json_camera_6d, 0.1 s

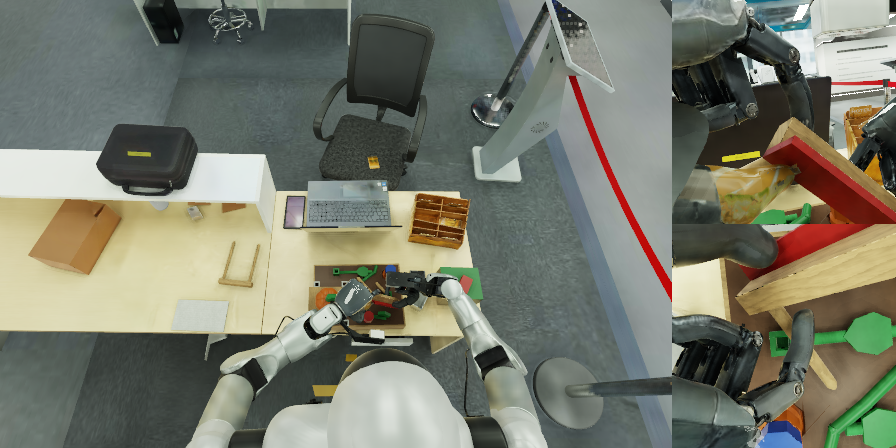R 183 251 1163, -59 75 28, -39 -58 72, 32, tips 27 107 127, 18 146 136, 2 107 74, -20 110 78, -39 109 74. L 124 233 1114, 49 2 87, -44 87 23, 23, tips 56 -114 113, 57 -144 129, 28 -105 68, 7 -114 72, -12 -119 68. Camera 1291, -1 -46 -89
{"right": {"position": [0.183, 0.251, 1.163], "rotation": [-0.703, -0.313, -0.638, -0.392, -0.578, 0.716], "gripper": 0.032, "thumb": [0.027, 0.107, 0.127], "index": [0.018, 0.146, 0.136], "middle": [0.002, 0.107, 0.074], "ring": [-0.020, 0.110, 0.078], "little": [-0.039, 0.109, 0.074]}, "left": {"position": [0.124, 0.233, 1.114], "rotation": [0.751, 0.501, -0.430, -0.443, 0.865, 0.233], "gripper": 0.023, "thumb": [0.056, -0.114, 0.113], "index": [0.057, -0.144, 0.129], "middle": [0.028, -0.105, 0.068], "ring": [0.007, -0.114, 0.072], "little": [-0.012, -0.119, 0.068]}}

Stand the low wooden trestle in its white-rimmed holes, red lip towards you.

{"right": {"position": [0.191, 0.244, 1.157], "rotation": [-0.705, -0.314, -0.636, -0.393, -0.574, 0.718], "gripper": 0.037, "thumb": [0.027, 0.108, 0.126], "index": [0.018, 0.146, 0.136], "middle": [0.002, 0.107, 0.074], "ring": [-0.020, 0.110, 0.078], "little": [-0.039, 0.109, 0.074]}, "left": {"position": [0.124, 0.233, 1.114], "rotation": [0.752, 0.500, -0.430, -0.442, 0.866, 0.234], "gripper": 0.000, "thumb": [0.056, -0.114, 0.113], "index": [0.057, -0.144, 0.129], "middle": [0.028, -0.105, 0.068], "ring": [0.007, -0.114, 0.072], "little": [-0.012, -0.119, 0.068]}}
